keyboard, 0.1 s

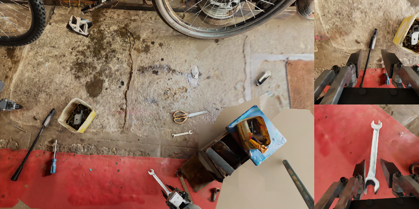R 56 997 -124, -50 77 40, 63 0 77, 29. L -521 804 196, 7 99 14, 99 -5 -15, 36. Camera 1028, 2 97 25, 100 -2 0

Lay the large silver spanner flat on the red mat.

R> f3 s1 q1 x29 L> x1
